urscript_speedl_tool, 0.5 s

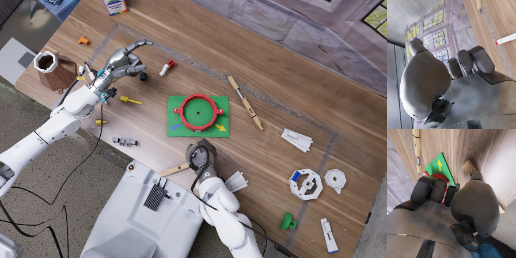R 34 891 104, 34 93 13, 33 1 -94, 44, tips -39 -141 238, -39 -196 240, -13 -152 139, 9 -147 136, 26 -157 126. L -151 735 409, 98 -20 -7, 14 34 93, 95, tips -47 106 241, -49 218 239, -12 144 142, 9 141 144, 23 151 131. Camera 956, 0 97 23, 100 0 0

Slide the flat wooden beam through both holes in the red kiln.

speedl(in_tool([0.005, 0.004, 0.029, 0.00, 0.00, 0.00]), a=5) # right
rq_move(139) # right
set_thumb([0.000, 0.000, 0.000]) # right
set_index([0.000, 0.000, 0.000]) # right
set_middle([0.000, 0.000, 0.000]) # right
set_ring([0.000, 0.000, 0.000]) # right
set_little([0.000, 0.000, 0.000]) # right
speedl(in_tool([0.000, 0.000, 0.000, 0.00, 0.00, 0.00]), a=5) # left
rq_move(0) # left
set_thumb([0.000, 0.000, 0.000]) # left
set_index([0.000, 0.000, 0.000]) # left
set_middle([0.000, 0.000, 0.000]) # left
set_ring([0.000, 0.000, 0.000]) # left
set_little([0.000, 0.000, 0.000]) # left
